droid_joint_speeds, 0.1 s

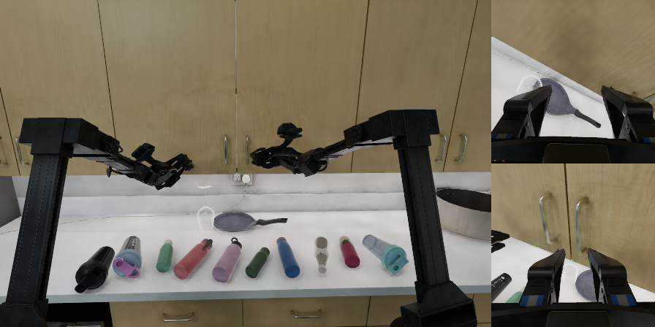R joints 13 20 4 -40 -29 36, 609 -88 424, 86 51 -2, 51 -86 -1, 30. L joints -7 25 3 26 -21 -64, 644 171 358, 94 -28 -17, -11 -75 65, 68. Camera -286 13 627, 96 -7 -25, -7 -100 0

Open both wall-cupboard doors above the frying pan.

[0.00, 0.00, 0.00, 0.00, 0.00, 0.00, 0.56, -0.12, -0.02, -0.04, 0.27, -0.14, 0.39, 0.00]
